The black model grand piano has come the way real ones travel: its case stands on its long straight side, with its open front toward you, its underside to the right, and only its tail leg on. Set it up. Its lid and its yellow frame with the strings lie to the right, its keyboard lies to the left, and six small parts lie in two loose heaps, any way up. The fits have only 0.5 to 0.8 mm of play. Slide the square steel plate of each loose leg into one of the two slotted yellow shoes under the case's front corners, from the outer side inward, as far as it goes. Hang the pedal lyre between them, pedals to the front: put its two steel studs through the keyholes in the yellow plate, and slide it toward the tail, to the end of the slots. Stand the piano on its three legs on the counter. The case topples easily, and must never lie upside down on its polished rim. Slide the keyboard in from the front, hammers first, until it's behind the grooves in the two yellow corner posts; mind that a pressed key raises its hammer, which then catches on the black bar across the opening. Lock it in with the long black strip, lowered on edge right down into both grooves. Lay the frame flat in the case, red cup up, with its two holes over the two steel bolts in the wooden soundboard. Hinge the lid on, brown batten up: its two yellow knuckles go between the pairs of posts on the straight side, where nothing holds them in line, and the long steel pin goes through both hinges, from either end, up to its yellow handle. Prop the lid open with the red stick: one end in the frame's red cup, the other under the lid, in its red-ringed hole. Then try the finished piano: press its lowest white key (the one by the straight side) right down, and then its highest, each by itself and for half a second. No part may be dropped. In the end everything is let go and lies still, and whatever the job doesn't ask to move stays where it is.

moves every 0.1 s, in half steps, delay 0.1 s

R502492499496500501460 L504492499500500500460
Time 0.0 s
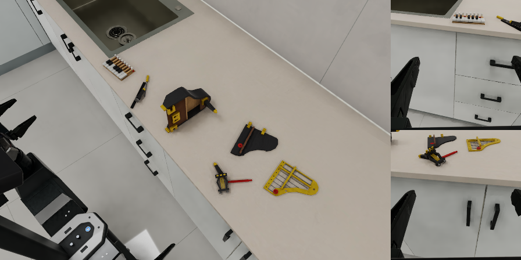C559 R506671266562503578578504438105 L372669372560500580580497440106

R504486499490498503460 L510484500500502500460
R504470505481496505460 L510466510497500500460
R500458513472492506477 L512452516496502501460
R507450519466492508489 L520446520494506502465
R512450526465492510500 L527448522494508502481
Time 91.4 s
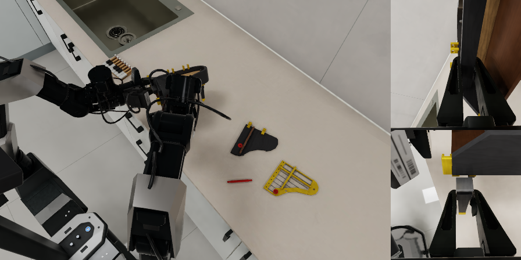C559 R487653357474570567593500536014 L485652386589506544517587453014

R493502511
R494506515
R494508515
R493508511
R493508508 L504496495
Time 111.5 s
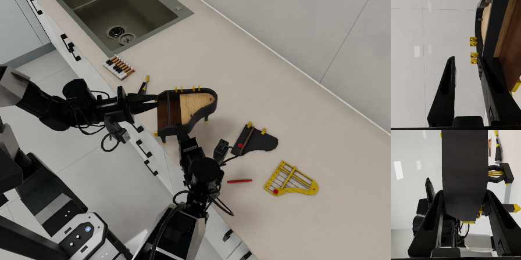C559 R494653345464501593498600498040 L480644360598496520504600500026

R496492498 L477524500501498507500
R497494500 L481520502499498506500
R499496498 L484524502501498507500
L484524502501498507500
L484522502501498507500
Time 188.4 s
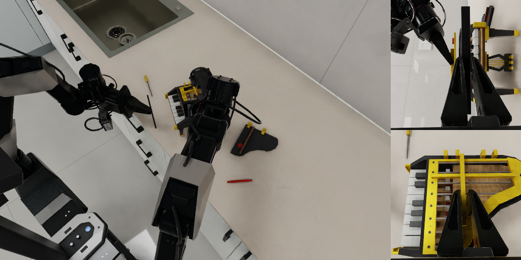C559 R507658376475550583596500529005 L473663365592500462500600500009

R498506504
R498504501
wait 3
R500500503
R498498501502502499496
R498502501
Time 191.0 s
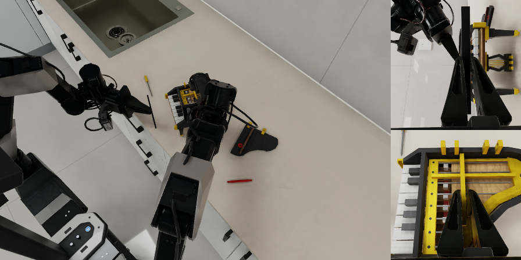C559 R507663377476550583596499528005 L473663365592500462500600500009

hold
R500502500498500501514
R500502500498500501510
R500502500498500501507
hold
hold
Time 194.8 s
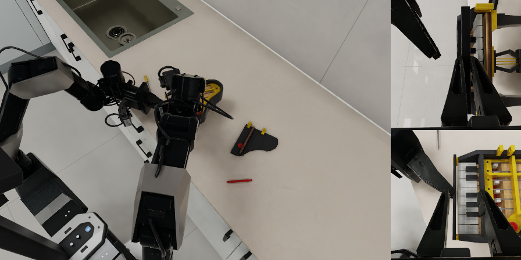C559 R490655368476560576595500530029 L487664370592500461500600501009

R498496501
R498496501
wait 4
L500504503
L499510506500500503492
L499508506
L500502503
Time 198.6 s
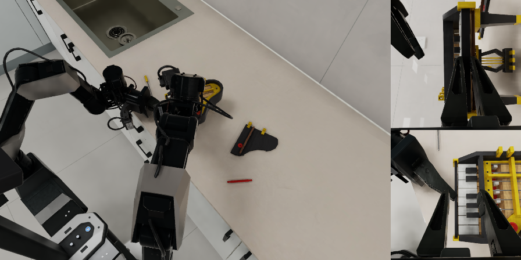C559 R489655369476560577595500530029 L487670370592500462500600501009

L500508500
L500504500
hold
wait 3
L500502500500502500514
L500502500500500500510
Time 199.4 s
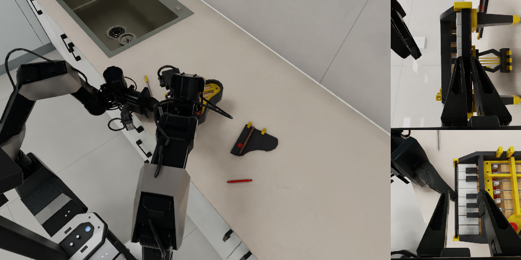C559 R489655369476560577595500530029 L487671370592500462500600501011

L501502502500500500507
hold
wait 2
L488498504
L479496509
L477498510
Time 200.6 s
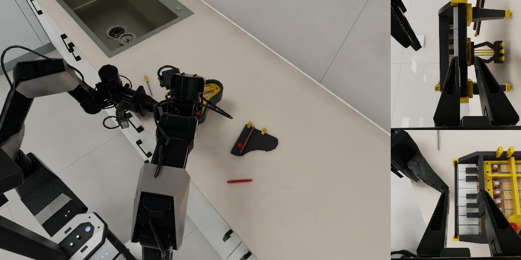C559 R489655369476560577595500530029 L482671372592500462500600500019

L486498505
L490496503
L496498501
L499496498
L499496498
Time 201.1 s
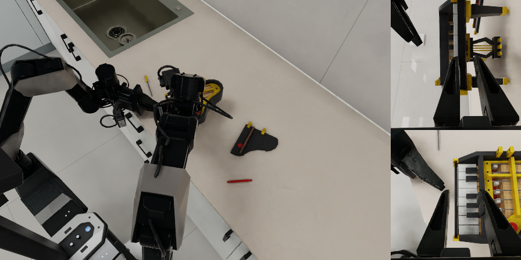C559 R489655369476560577595500530029 L480671373592501462500600500019

L499496498
L499496498
hold
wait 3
R516498501500504500491 L492500503496500505525
R531498501502510499491 L485500509493498508525
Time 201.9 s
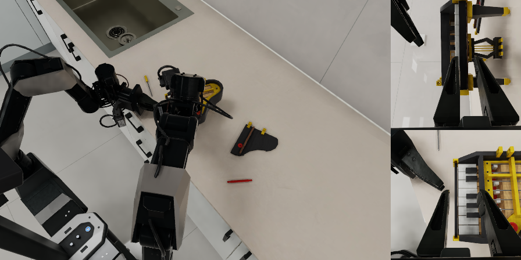C559 R489655369476560576595500530026 L480671373592501461499600500028

R557494502506522498495 L472498519487496515514
R575490502509528498500 L466502524482494522500
R562492498506522498500 L472498522486496518500
R563492497506524498500 L484504528485496517500
R571492493507528499500 L493512536482494519500
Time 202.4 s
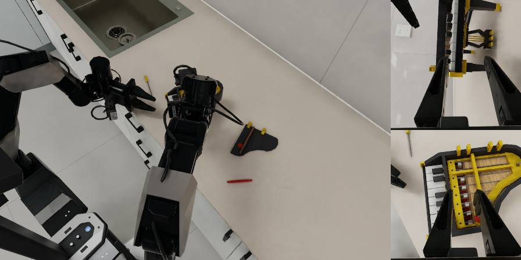C559 R503652369492556583599497511021 L473671377593510463484598487042

R567494491507524499500 L497512538485494517500
R570504489509524498500 L498514540483494518500
R571514488509528498500 L497518542480494520500
R565520485506524501500 L498516540482494516500
R558530483506522501500 L497514538484494515500
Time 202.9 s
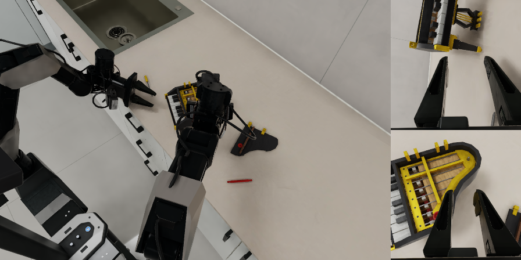C559 R520653367511549586599497489021 L472675387592519466470591470042

R559540482509524498500 L495516536482496516500
R560548479507524499500 L494512538482494516500
R552554470506522501500 L494510538482494516500
R550554464506522501500 L491510535482494516500
R548558458506522501500 L490508536481494515500
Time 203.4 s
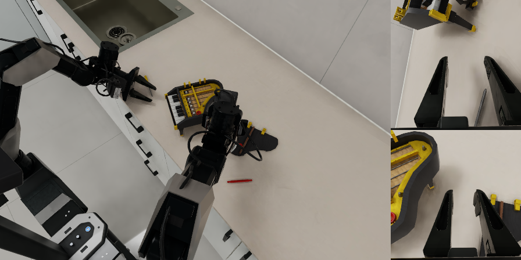C559 R533662362528542586595498470021 L470678394590527466459580455042

R532540470503514500500 L493506523487496510500
R527538464503514500500 L491506525487494510500
R530536454507518499500 L488506527483494513500
R534544443507520499500 L484506532481492515500
R526542449503516500500 L478504537475490517500
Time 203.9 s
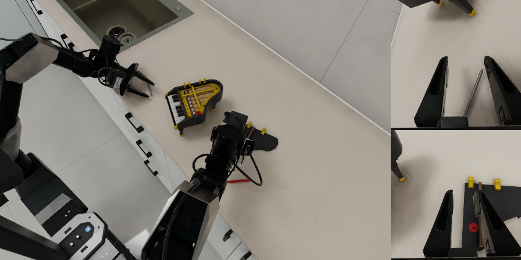C559 R541671353541537584590500456021 L467680400588532466454567442042

R519530460503514500500 L472502539470490520500
R510514477503508500500 L469498542469488522500
R504506489 L469494542469488519500
R502502496 L465492537468488517500
L463492537466488518500
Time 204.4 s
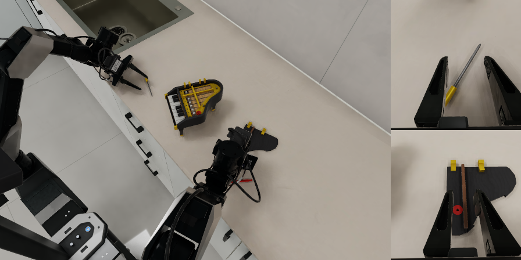C559 R543675348545535582587500451021 L459679408586537464450539423042

L468492537466486518500
L477494536469486516500
L488498524482492509500
L499504521486496508500
L506506521486496508500
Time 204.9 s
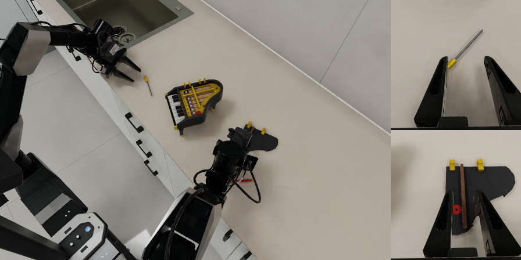C559 R543675348546535582587500451021 L454678415584539462454515412042

L509508521486494505500
L506508518488496504500
L505506516491496505500
L503504513495498504500
L504504512495498504500
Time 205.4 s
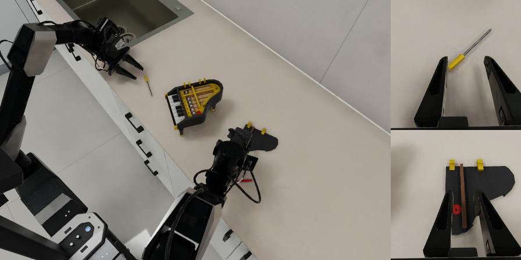C559 R543675348546535582587500451021 L455679418584539462457504410042

L505506514492496503500
L504508512492496503500
L501506507
hold
hold
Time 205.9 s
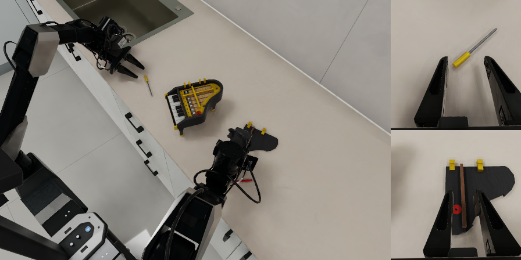C559 R543675348546535582587500451021 L456680420584539462458500409042

hold
hold
R504512505 L508510497
R506526511 L512520493500502500500
R510538513 L514526489
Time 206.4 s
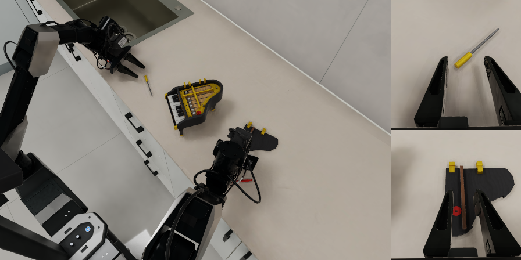C559 R544674349546533582587501451021 L457681421584539462459501409042

R510544513 L516526488
R509538511 L516522488
R507528509498498501500 L513516490
R506522508 L509514493
R506520508 L508514494
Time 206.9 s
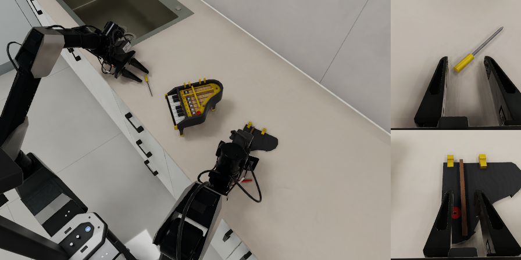C559 R546682351546535582587501451021 L460685419584538461458500409042

R503516508 L508512494
R503516508 L507512492
R505514509 L508512491
R505512509 L508510494
R503508508 L505508494
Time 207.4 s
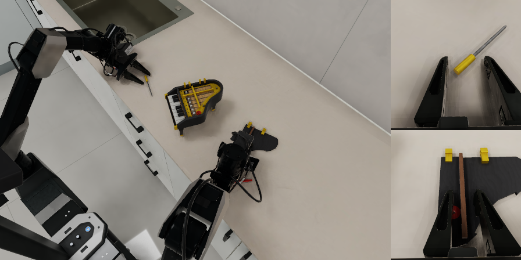C559 R546685352545535582587501451021 L461687418584538461458500409042

R501504504 L502504496
R500504503 L500504497
L500502497
L500502497
L502502499
hold
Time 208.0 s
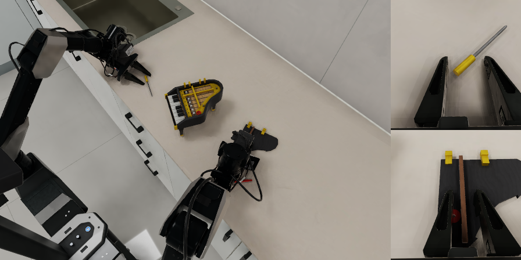C559 R547685353546535582587501451021 L461687418584538461458500409042

hold
R500502500499498498479 L502502499501500502460
R500502500499498498479 L502502499500500500460
R502502499498500501491 L500502500500500500472
L498502501500500500477
L498502501500500500477
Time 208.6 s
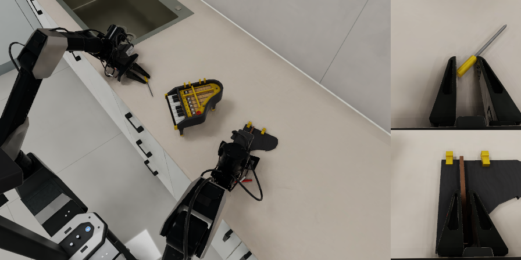C559 R547685353545535582588500452005 L461687418584538461458501409024

L498502501500500500477
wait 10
R499482498 L500480500
R497462500 L500460500
R497450500 L501448502
R498442504 L504438502505500496490
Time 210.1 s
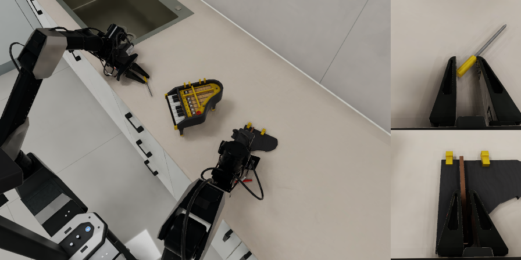C559 R546684352544540581588501452005 L461685417583539460458497409024

R501452507508500497496 L504452502506500495490
R499470506506500495496 L501468502504500495490
R500486503 L500482500
R498490504 L500486500
R498490504 L501486502
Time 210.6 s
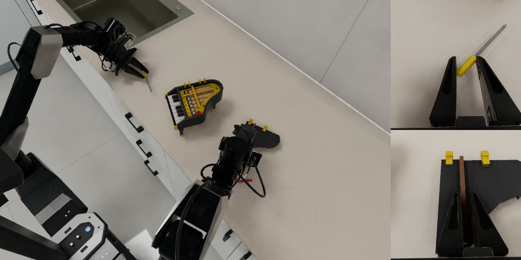C559 R547679352545538581588501452005 L461680417583539461458499409024

R500490503 L501486502
R500492503 L502490499
R498494501 L502494499
R498496501 L500494500
hold
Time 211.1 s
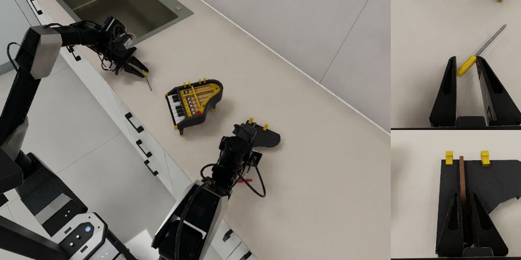C559 R547677353545536582588500452005 L461679418583539461458500409024

hold
hold
R498486507500498500496 L491490492502498503490
R497472512500496500496 L483482485504498505490
R490436520500490500496 L463460465509494511490
R485408527500486500496 L446450450511490514490
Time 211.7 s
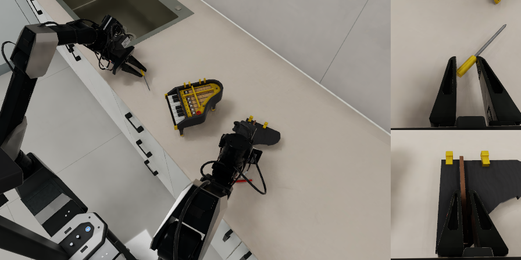C559 R546674354542539582589500454005 L458676415583543464460501408024

R478400530502484499496 L446452443511490514490
R473408531503482498496 L457464447511492514490
R477436526502482499496 L470484458508494514490
R469450532500478500496 L483498465508492517490
R461456541497472502496 L493506468511490517490
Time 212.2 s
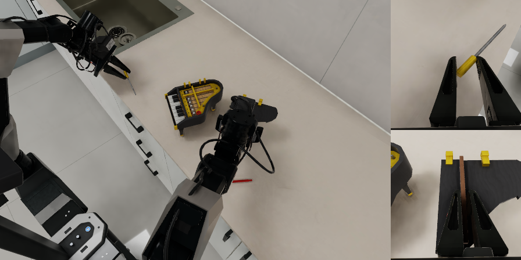C559 R540655361529538588595499469005 L448669405579557476468504405024

R465468537498476501496 L502504473509494511490
R466470534498476501496 L510506477509494511490
R454470533496472501496 L519514485513488513490
R461470528500476500496 L518512484510492510490
R457468523500476500496 L517506482509492508490
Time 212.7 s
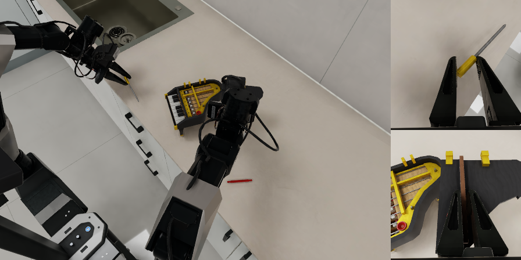C559 R529647369508540591600499491005 L451671400573567487475509404024

R449466522498470501496 L517506487513486510490
R456468519501476502496 L517504487511490507490
R454474515501474502496 L519500483511488504490
R442478510500468503496 L519500485515482506490
R443510508501470502496 L521494478515482503490
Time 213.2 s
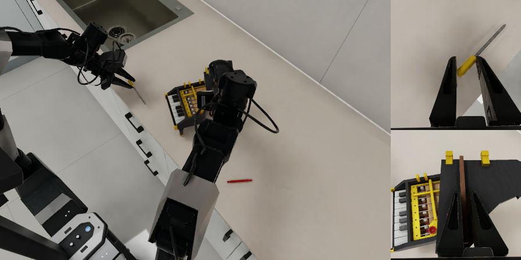C559 R517639372485540591599500516005 L454672399569572506489518402024

R454546505503476500496 L521490478516482501490
R470556500497486502496 L513494485510488500490
R478564502495492504496 L512490483510486497490
R482564506498492501496 L513486485515478496490
R485554504498494501496 L514478476515478493490
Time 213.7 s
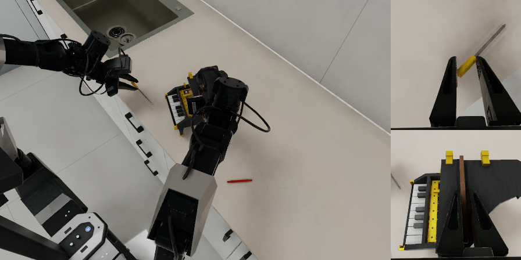C559 R510649374474537589596499528005 L458670396566570526507529405024

R492538503 L515474473514478492490
R498518504 L510470474513476487490
R498508501 L510468470513478485490
R498504501 L504466469512478483490
R498504501 L502464470511476481490
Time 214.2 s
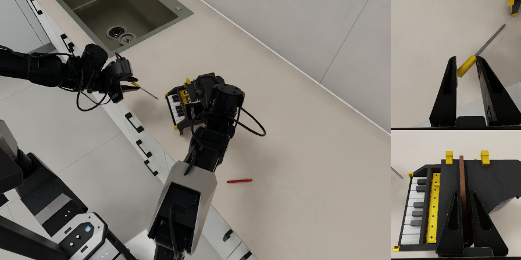C559 R509653374473538589596500529005 L460662391565559549531538413023

R500504500 L498462468510476480490
R500506500 L497462467508478478490
R500504500 L492460466508478474490
L487458467506478472490
L486462465506478472490
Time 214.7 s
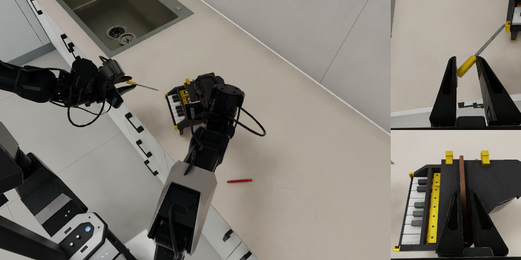C559 R508653374473538588596500529005 L458652385562541567558534426023

L488466469505478471490
L514490479504478472490
L538508491504478472490
L548530500503482480490
L541538504500488487490
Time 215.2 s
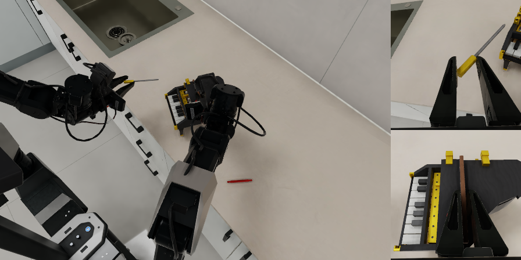C559 R508653374473538588596500530005 L461649382555524580578519441023

L531530507500490490490
L525518509501492492490
L521514507501494494490
L516512505501494494490
L509508505499496496490
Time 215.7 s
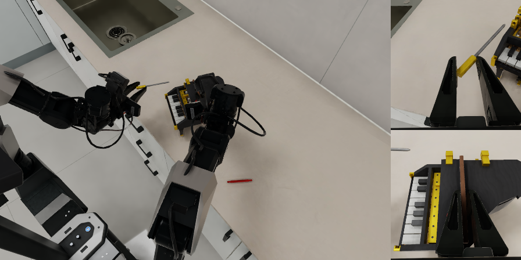C559 R508653374473538588596500530005 L467654383552520583583514445023

L508508504500496497490
L509508505500496497490
L512510506501494494490
L512514506501494494490
L508510504
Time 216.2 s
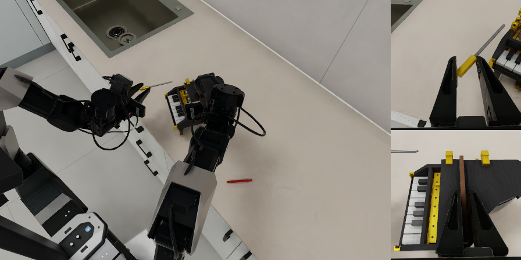C559 R508653374473538588596500530005 L469656383550518585585511448023

L502504503
hold
L500498503
L500498503
hold
hold
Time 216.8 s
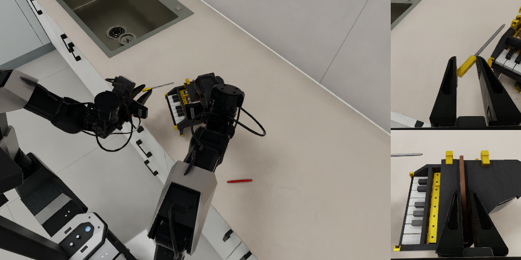C559 R508653374473538588596500530005 L470657383549518585585511448023

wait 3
R498506501
R498510501497502500496
R498508501
R498504501
hold
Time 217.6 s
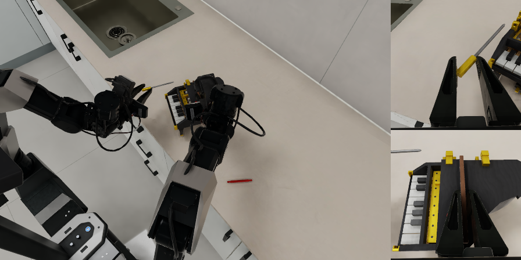C559 R508655374473539588596500529005 L470657384549518585585511449023

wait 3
R497500500
R498504501
R498506501
R500510500
R500514500
R500512500
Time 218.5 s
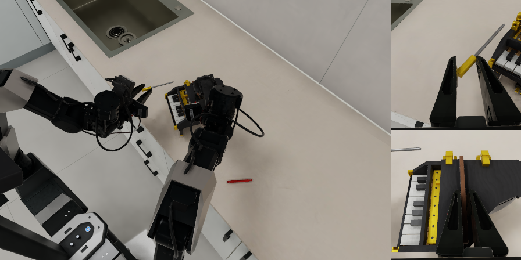C559 R508656374473539588596500529005 L470657384549518585585511449023

R500510500
R500508500
R500506500
hold
hold
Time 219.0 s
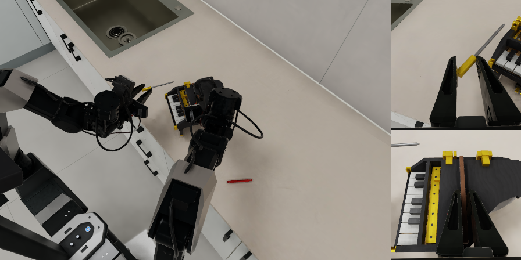C559 R508658374473539588596500529005 L470657384549518585585511449023

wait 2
R500502503
R498504504
R498506504
R498506501
R500506500
hold
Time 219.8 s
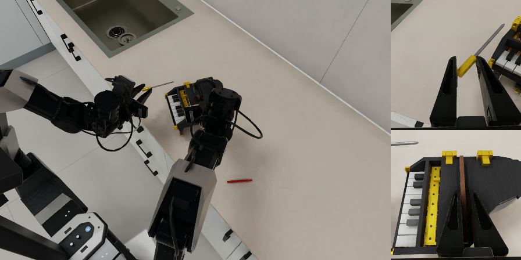C559 R508658375473539588596500529005 L470657384549518585585511449023

hold
hold
L506502498502500503490
L513504497506502505490
L519508498512502509490
L519514498512500509490
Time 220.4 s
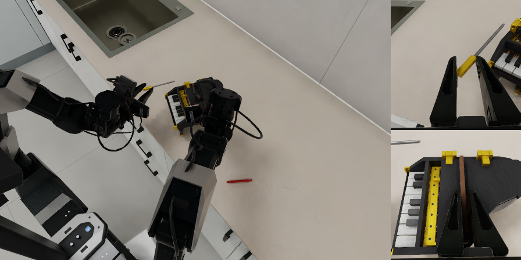C559 R508658375473538588596500529005 L472657384549515586585515449023

L519514498511500507490
L516510498508502507490
L514508499506500505490
L514506499508500507490
L516508498509500505490
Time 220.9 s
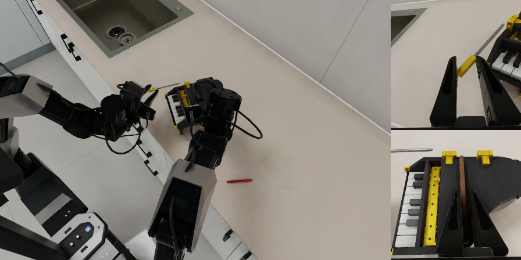C559 R508658375473538588596500529005 L475659384548512587584524451023

L510506497505500504490
L505506496
L502502496
hold
hold
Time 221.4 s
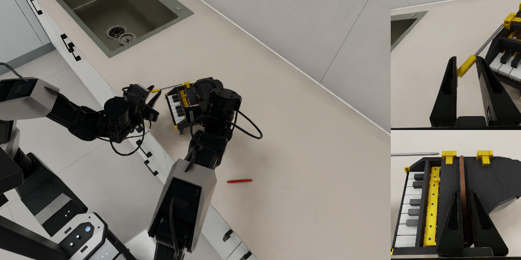C559 R508658375473538588596500529005 L476660384547510587584526452023

hold
hold
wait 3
L500500500505502504490
L499500498508504507490
L498502501
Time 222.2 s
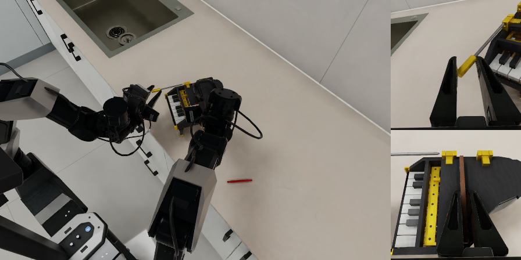C559 R508658375473538588596500529005 L476659384548508587583529452023

L501504504
L508502507
L512502506
L513502507
L513502507
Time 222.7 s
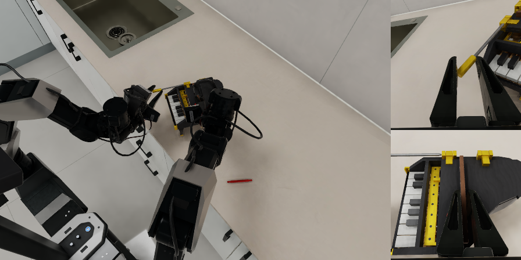C559 R508658375474538589596499528005 L478659384549508587582529451023

L511502507
R494500499 L509502505
R493498501 L506504505
R492498499 L505504504
R492500499 L504504505
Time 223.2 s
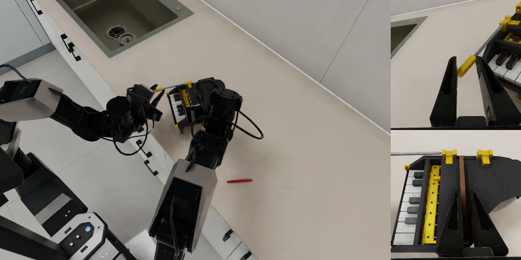C559 R509659375475539589596499527005 L479659384548509587582530452023

R492498499 L504504505
R492498499 L504504505
R493500501 L504504505
R493500501 L502504503
R492500499 L502504503
R492500499 L501504502
R494500499 L501504502
R494500499 L501504502
R494500499 L501504502
R494500499 L501504502
R494500499 L501504502
R494500499 L501504502
R494500499 L501504502
R494500499 L498504504
R494500499 L492504506500506500490
R494500499 L491506507501508502490
R494500499 L488502507501508502490
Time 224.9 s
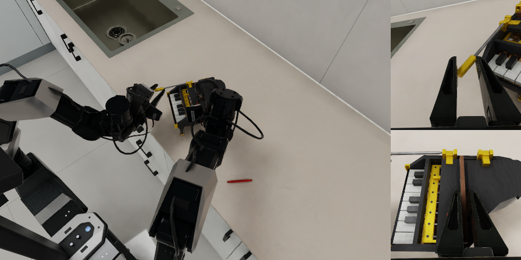C559 R509658375475539589596499527005 L479659385551508585581529449023

R496500501 L491504505
L492502503
L496502501
hold
hold
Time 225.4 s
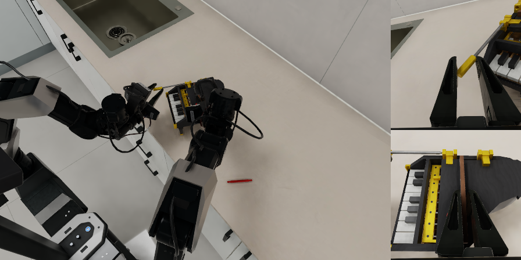C559 R509658375474539589596500528005 L478659386553508585580530447023

hold
L493504501
L489508499500498503490
L493506498
R517500499502506496496 L495502496
R522500498502506499496 L494498505502494499481
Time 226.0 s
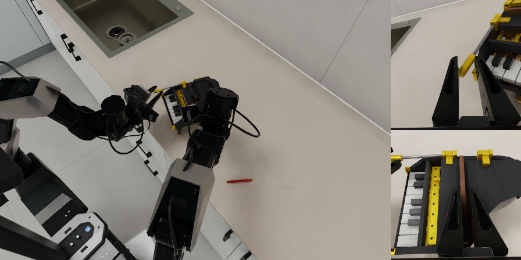C559 R505658375471538588595500531005 L478661384554509583578532446019

R522502498502506499496 L492496506502494499482
R516502498 L492496506500494497482
R514502499 L491496507500494497482
R513502497 L492496506
R512502499 L493496508
